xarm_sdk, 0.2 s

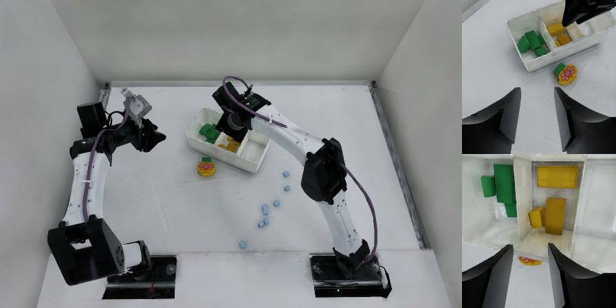R 411 45 135, 50 10 -86, -39 -86 -33, 40. L 346 252 243, 61 -71 -36, -75 -66 2, 41. Camera -173 42 969, 52 -1 -86, -1 -100 0
right.set_servo_cartesian([410.7, 45.3, 134.8, -159.0, -23.0, -32.9])
right.set_gripper_position(364)
left.set_servo_cartesian([345.7, 251.8, 242.7, 177.2, -69.2, -46.4])
left.set_gripper_position(367)

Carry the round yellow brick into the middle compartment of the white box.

right.set_servo_cartesian([361.7, 82.9, 154.7, -166.1, -33.7, -22.7])
right.set_gripper_position(361)
left.set_servo_cartesian([345.7, 251.8, 242.8, 177.5, -69.2, -46.7])
left.set_gripper_position(359)
